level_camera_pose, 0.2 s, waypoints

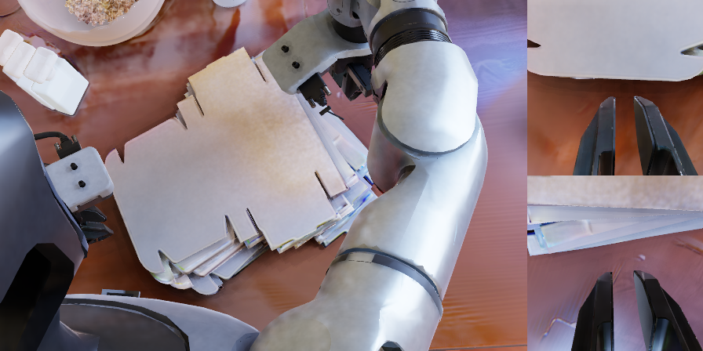R -68 668 329, -22 97 -13, -46 1 89, 14. L -337 668 193, 29 95 14, 46 -1 -89, 13. Camera 721, -22 92 33, 97 23 0
R483667332478597487454501589014 L416667298529595514546499411013

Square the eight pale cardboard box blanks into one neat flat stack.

R483667332478597488454501589014 L416667298529595514546500411013
